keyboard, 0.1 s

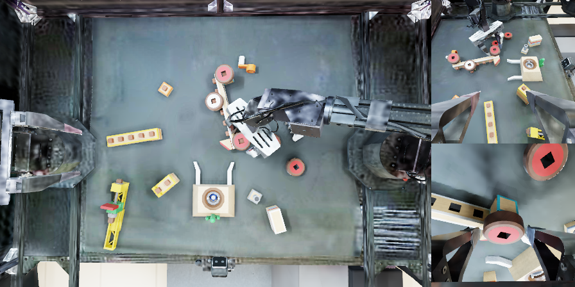R 58 628 37, -15 96 -25, 60 -11 -79, 60. L -251 393 2, 78 62 -2, -3 0 -100, 60. Camera 700, -2 100 4, 100 2 0

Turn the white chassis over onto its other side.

R> d3 r14 q1 j1 L> d2 w1
